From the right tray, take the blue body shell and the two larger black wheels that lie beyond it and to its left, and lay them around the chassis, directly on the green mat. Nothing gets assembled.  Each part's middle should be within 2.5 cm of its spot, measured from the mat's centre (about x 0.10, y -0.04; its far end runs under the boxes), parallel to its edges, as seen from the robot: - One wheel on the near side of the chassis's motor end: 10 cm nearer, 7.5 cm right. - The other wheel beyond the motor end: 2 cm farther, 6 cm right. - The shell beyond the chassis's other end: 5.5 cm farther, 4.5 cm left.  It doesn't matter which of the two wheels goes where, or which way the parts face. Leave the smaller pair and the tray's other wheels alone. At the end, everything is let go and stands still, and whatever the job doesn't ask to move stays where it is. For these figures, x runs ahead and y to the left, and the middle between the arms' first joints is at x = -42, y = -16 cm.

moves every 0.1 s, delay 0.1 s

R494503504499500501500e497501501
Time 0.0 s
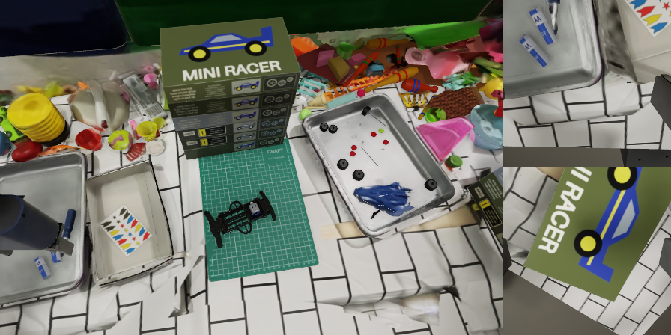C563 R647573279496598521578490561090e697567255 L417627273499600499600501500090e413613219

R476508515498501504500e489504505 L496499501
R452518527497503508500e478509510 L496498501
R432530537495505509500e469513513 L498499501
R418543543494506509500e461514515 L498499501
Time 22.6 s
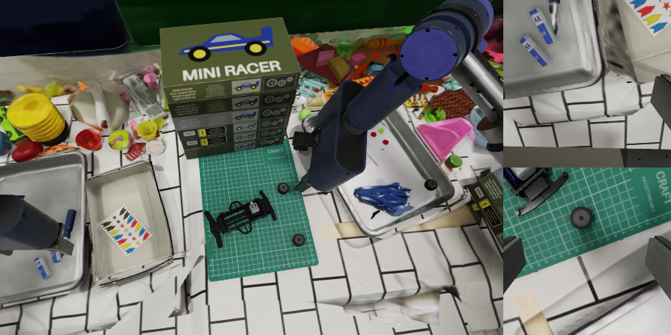C563 R528628312475597506521500598072e616579258 L417627273499600499600501500090e413613219

R522494529508503506500e542503512
R535494535511503508500e563504514
R543496529511502509500e578502512
R550503515508501509500e587499507
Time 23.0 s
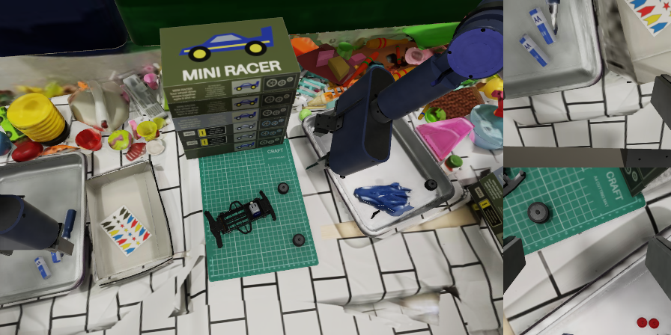C563 R537626323465592518524490597072e634580262 L417627273499600499600501500090e413613219

R554511498504501508500e591495500
R555519481499501508500e589492492
R553523469495501507500e582490485
R548523463493502505500e569489482
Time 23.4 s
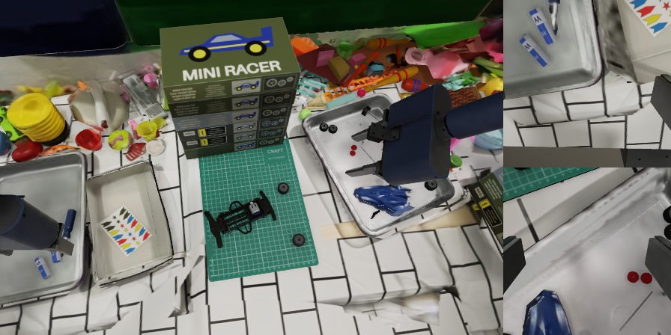C563 R558631320454586521527491596072e669578263 L417627273499600499600501500090e413613219

R538518466494502504500e553490483
R523511478496501503500e532493488
R509504492e512497495
R502501499
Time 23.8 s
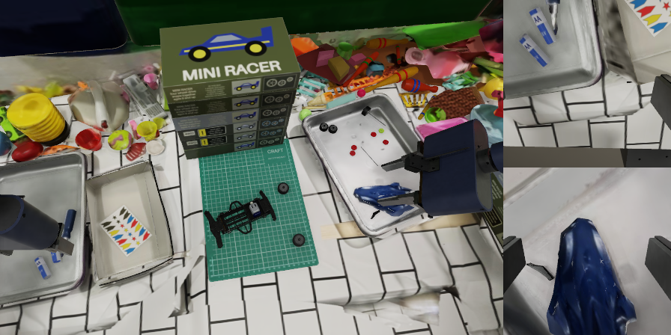C563 R572637309450585516529500596072e689575257 L417627273499600499600501500090e413613219

hold
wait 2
R498505500
R496511500
R494513500e489519493
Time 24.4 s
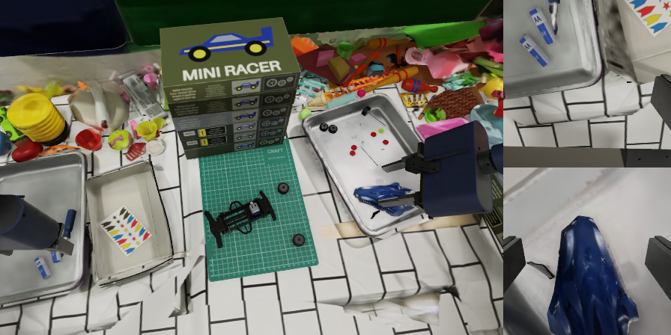C563 R571639308449585515530500596072e688577256 L417627273499600499600501500090e413613219

R495513500e487524490
R496514499
R497514500
R497515500e490518490
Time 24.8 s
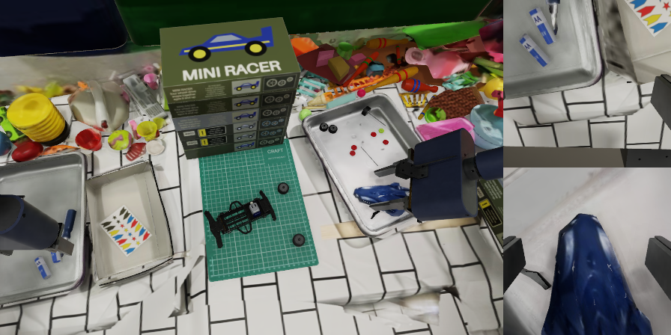C563 R570644309449585515529500596072e685582254 L417627273499600499600501500090e413613219

R498513500e488522488
R499510498
R500506499
R500504500500500500460
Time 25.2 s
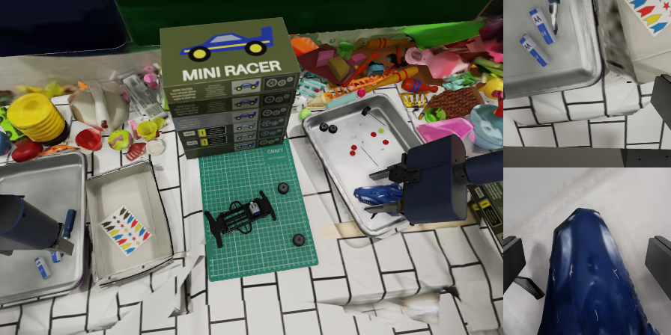C563 R569649308449585515529500596072e682588250 L417627273499600499600501500090e413613219

R500501500500500500460e496506496
R500500500500500500471e496506497
R500501499500500500479
R500501500500500500479
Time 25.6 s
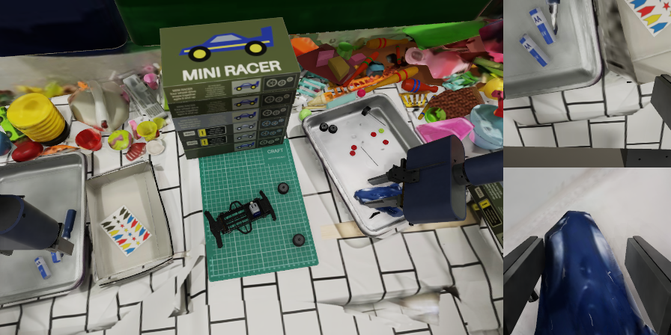C563 R569649309449585516530500596048e682589249 L417627273499600499600501500090e413613219

R500501500500500499479
R500488500
R500476500
R496466501
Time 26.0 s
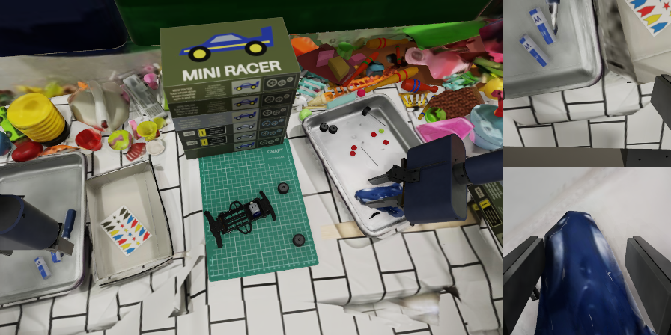C563 R568645308450585515529500596048e681588251 L417627273499600499600501500090e413613219

R492459502500501501490
R484461502e482498510
R479467502e474501510
R485483500
